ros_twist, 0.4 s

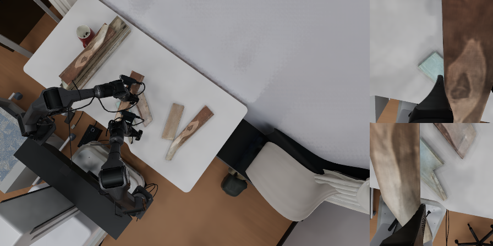R 240 -59 146, -1 -2 -100, 28 -96 1, 99. L 370 58 135, -3 1 -100, 26 -96 -2, 60. Camera 356 -325 1443, 7 5 -100, 59 -81 0

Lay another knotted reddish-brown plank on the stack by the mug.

right_twist: {linear: {x: 0.040, y: -0.237, z: -0.088}, angular: {x: -0.02, y: 0.01, z: -0.10}}
right_gripper: {position: 0.099}
left_twist: {linear: {x: 0.077, y: 0.230, z: 0.073}, angular: {x: -0.01, y: -0.01, z: -0.22}}
left_gripper: {position: 0.020}
